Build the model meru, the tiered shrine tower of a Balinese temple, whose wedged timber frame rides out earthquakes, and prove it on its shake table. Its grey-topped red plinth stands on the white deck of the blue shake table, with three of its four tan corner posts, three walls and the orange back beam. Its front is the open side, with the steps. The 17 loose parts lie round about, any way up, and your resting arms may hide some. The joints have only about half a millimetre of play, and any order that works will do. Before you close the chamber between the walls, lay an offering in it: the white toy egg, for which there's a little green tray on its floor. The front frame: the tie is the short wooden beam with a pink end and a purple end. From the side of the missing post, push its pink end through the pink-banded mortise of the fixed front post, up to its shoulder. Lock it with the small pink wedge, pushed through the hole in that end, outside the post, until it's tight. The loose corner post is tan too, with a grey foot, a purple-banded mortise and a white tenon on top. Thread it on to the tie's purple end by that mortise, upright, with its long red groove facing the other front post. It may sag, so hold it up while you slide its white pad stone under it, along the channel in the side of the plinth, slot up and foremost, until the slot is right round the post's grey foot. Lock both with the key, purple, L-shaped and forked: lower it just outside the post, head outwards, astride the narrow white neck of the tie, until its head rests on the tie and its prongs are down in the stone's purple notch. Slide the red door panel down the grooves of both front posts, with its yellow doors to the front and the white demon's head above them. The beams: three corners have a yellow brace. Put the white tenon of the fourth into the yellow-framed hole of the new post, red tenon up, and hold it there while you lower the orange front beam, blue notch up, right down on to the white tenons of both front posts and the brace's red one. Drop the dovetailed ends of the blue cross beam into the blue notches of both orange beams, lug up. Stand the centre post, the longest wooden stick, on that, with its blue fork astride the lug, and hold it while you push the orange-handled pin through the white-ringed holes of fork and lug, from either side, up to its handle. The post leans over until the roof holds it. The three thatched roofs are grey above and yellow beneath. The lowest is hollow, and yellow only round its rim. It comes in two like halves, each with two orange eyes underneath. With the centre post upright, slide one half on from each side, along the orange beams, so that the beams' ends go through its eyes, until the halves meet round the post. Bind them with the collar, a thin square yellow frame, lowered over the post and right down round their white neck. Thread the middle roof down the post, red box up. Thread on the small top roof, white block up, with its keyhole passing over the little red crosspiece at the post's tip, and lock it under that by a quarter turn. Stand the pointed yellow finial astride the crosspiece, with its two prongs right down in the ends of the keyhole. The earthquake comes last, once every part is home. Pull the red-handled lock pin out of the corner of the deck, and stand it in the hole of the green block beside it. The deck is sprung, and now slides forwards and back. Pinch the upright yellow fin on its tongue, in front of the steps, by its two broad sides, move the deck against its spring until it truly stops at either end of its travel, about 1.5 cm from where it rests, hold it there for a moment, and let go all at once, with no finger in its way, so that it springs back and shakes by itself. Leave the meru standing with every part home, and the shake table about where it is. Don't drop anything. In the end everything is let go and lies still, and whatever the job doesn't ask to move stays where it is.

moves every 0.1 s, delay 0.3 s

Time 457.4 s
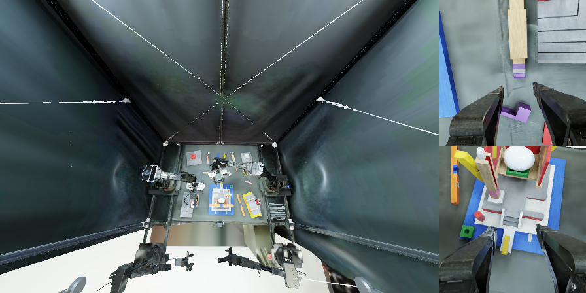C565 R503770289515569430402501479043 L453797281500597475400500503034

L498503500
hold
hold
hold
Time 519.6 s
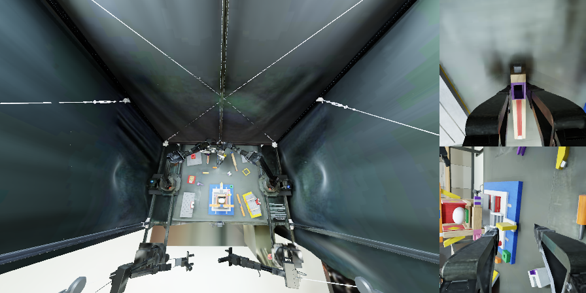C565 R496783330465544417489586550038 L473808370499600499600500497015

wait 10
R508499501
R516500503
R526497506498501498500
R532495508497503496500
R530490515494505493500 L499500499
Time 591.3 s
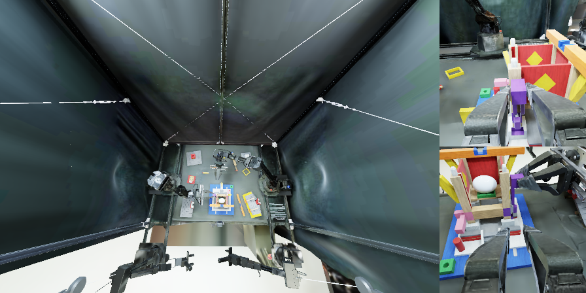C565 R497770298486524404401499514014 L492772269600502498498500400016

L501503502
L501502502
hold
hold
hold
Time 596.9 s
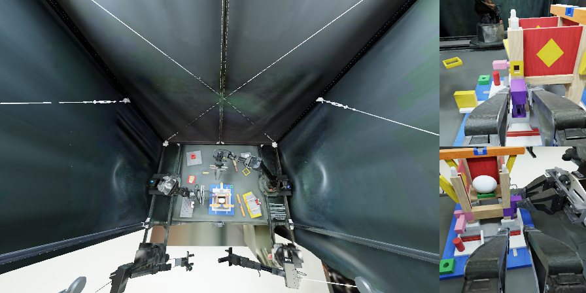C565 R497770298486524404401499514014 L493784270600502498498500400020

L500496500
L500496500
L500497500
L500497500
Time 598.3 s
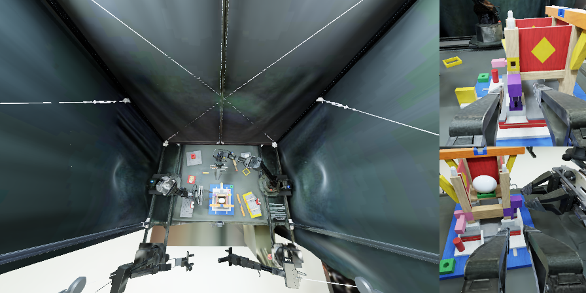C565 R497770298486524404401499514014 L487782269600501497497500400034

L497466508495496489500
L498456511493495486500
L497450512493495484500
L497450512491495486500
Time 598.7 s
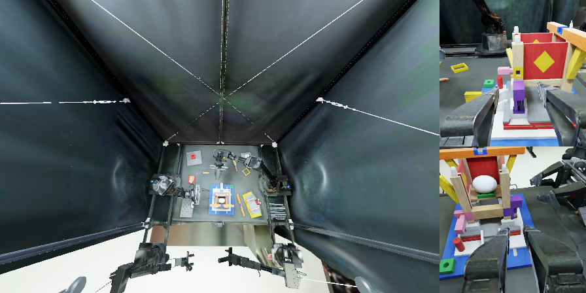C565 R497770298486524404401499514014 L484774272600492501501496400044

L498453512491495488500
L503471496493503499500
L508487481495511509500
L507502462502520516500
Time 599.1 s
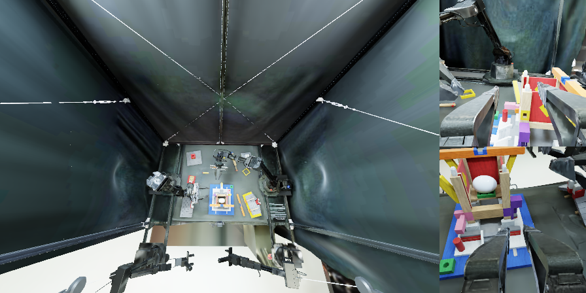C565 R497770298486524404401499514014 L483755276596474509505485401044

L504507451507526519500
L495509450513527519500
L488509453517527517500
L483509463520524514500
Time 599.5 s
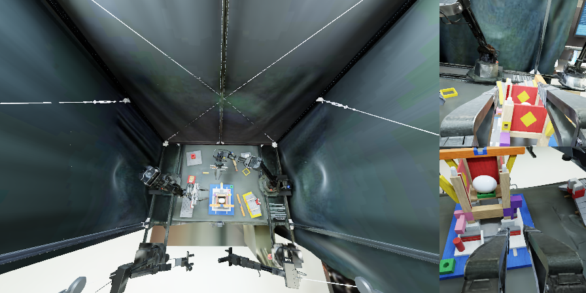C565 R497770298486524404401499514014 L484753265599489489487482402044

L480510473523521512500
L479512485525517511500
L479513493526515510500
L478515505527512510500
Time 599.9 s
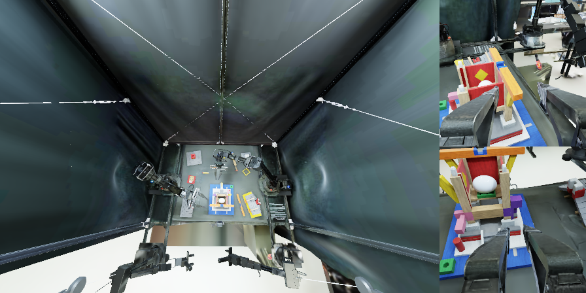C565 R497770298486524404401499514014 L477757251591514460460497408044

L478517515530509511500
L480515530532505510500
L482512540532502509500
L489514550527494511500
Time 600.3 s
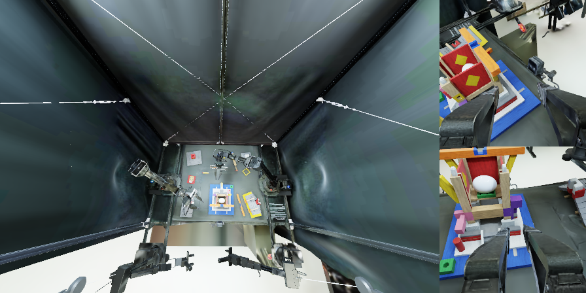C565 R497770298486524404401499514014 L467763251579540454444519420044

L495518556522488514500
L495529558514482520500
L493538558509477525500
L485541553505475529500
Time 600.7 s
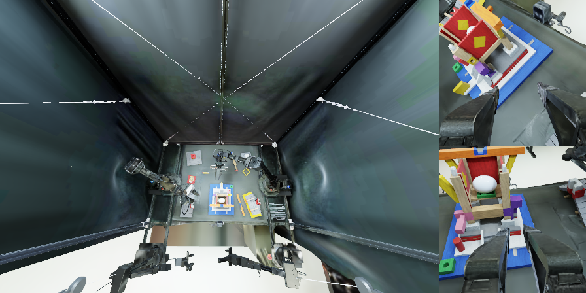C565 R497770298486524404401499514014 L460769267573563474442537428044

L478542549503475531500
L471539544500475532500
L466535540498474532500
L462529532497475531500
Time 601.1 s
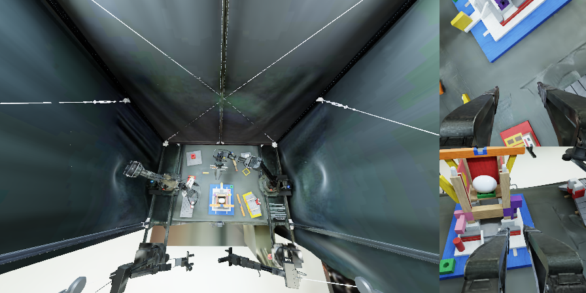C565 R497770298486524404401499514014 L454783287552585498453527416044

L460525526495476531500
L467518516494480526500
L474514510494483521500
L486508504496490513500
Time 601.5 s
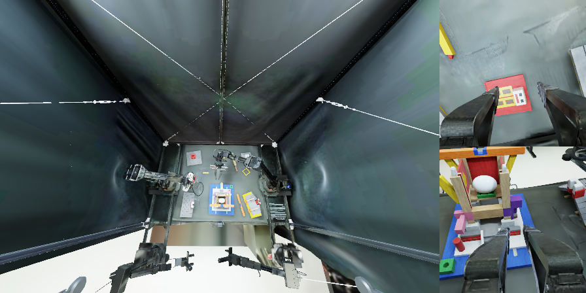C565 R497770298486524404401499514014 L441793298521598505471511405044

L496504502498495506500
L501501500499498503500
L502501501
L502501501
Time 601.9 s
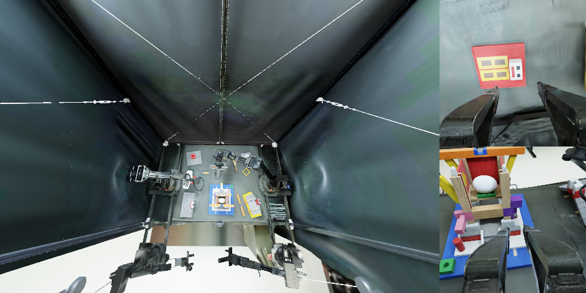C565 R497770298486524404401499514014 L432797301499600501486501401044

L503501501
hold
hold
hold
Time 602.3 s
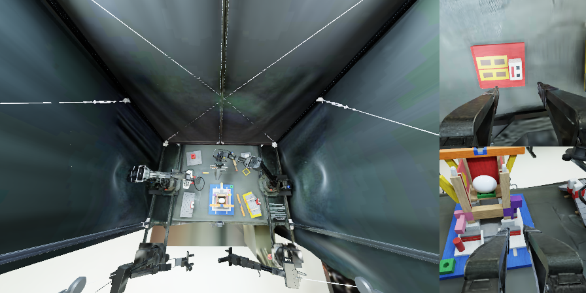C565 R497770298486524404401499514014 L433797301498600500487500401044

hold
hold
hold
L503503500500500498500
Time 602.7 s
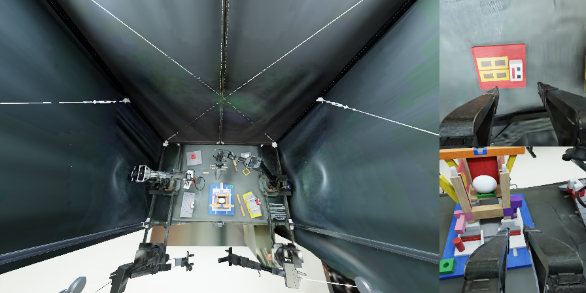C565 R497770298486524404401499514014 L433797301497600500487500401044

L506508500500500496500
L505513500500500497500
L500517501
L497515500
L496513500
L494512500
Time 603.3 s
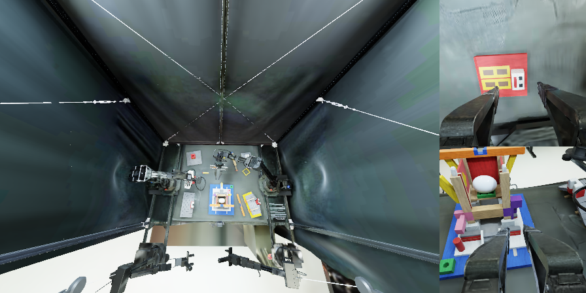C565 R497770298486524404401499514014 L436800301501600500487501401044

L493512500
L493511500
L492510500500500503500
L491510500500500503500
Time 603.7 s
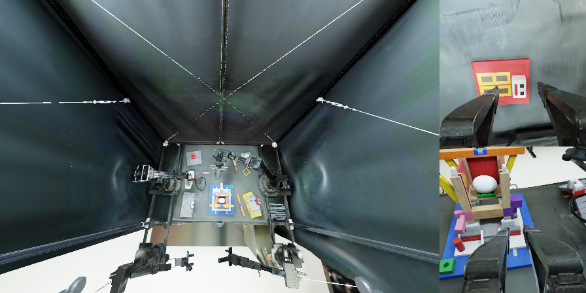C565 R497770298486524404401499514014 L436804301501600500488500401044

L491509500
L492506500
L494504500
L495503500
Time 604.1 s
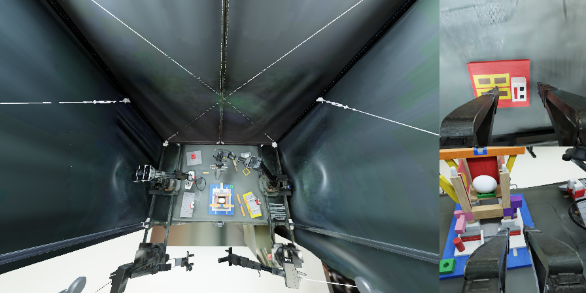C565 R497770298486524404401499514014 L434806301500600500488500401044

L495503500
L494503500
L495503499
L497502500500500501462
L497501500500500501462
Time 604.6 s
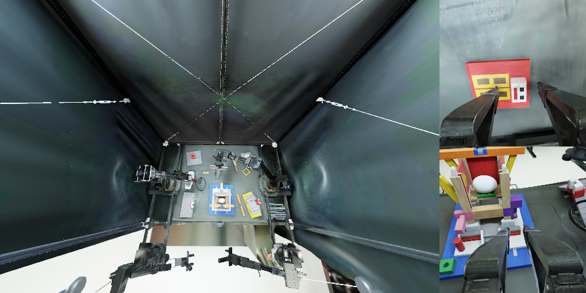C565 R497770298486524404401499514014 L434807301499600500488500401044

L498500500500500501476
L499500500500500501490
L499500500500500501490
L499500500500500500490
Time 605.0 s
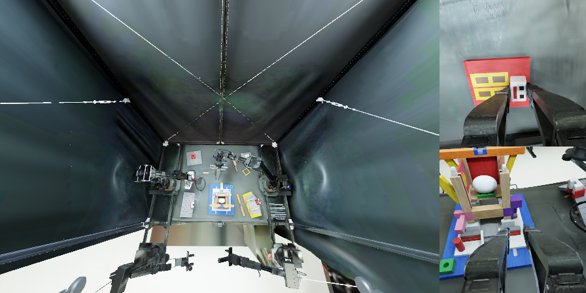C565 R497770298486524404401499514014 L433807301499600500488500401017

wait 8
R503487501502500497500 L495492500500500503490
R506473501504499495500 L490484499499500506490
R510449504510499495500 L499473494496499505490
R512430505515499497500 L512465489492498501490
R516421506518501498500 L527462478484495500490
R519420505518503498500 L536460469477492500490
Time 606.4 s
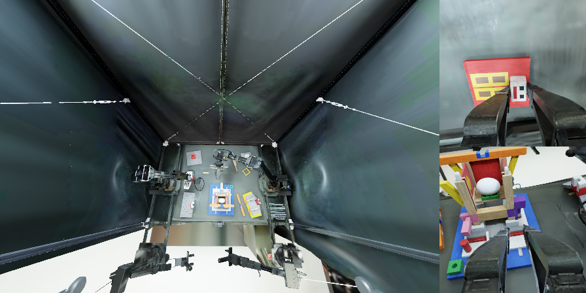C565 R499765299489528405401506513014 L429804300491600498489497401017

R524421503519506498500 L544458463471488502490
R527423501519508498500 L547455462468486504490
R531425500519510500500 L552450465466486504490
R534427499518512500500 L554446469465487503490
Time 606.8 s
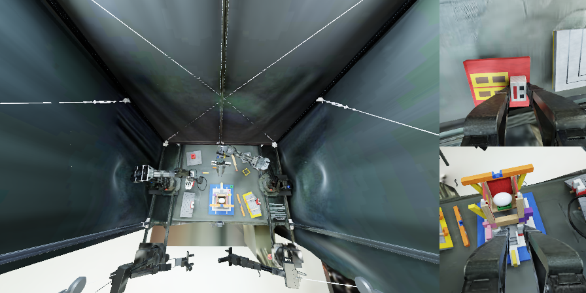C565 R505740300490547413402510517014 L438791290490596473499473404017

R533433498516513502500 L555441476464489501490
R530440498515513504500 L555437482464491498490
R519462499510508504500 L553434491465493495490
R509482500505504503500 L552433497466495493490
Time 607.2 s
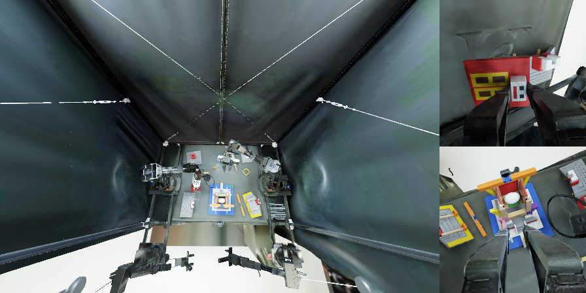C565 R516715300481565426405508531014 L455774279492576435518437424017

R501494501 L554439501468498491490
R499497501 L556445501470500489490
R499497501 L559460497474502489490
R499497501 L561471494477504489490
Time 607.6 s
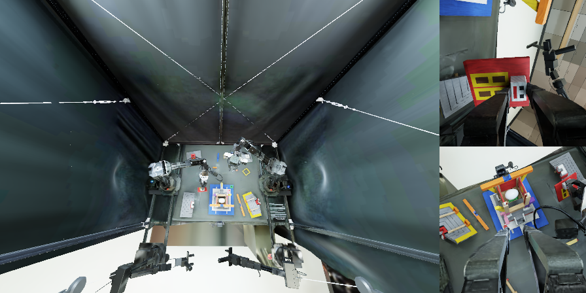C565 R521707300475570433407503537014 L473754278500544410520412457017

R499497500 L557483492480505489490
R500498500 L551489489482506489490
L541493490484505491490
L535495492486503491490
